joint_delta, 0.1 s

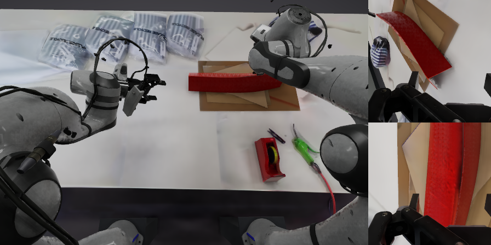R joints -14 29 15 -96 -10 141 -89, 748 -306 197, 28 1 -96, -96 -5 -28, 88. L joints 22 14 -25 -125 -72 134 26, 597 134 203, 26 -76 -60, -31 52 -80, 89. Camera 154 35 902, 38 0 -92, -1 -100 0

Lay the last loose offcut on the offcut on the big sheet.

R494486504480503497496501 L500501500500500500500500
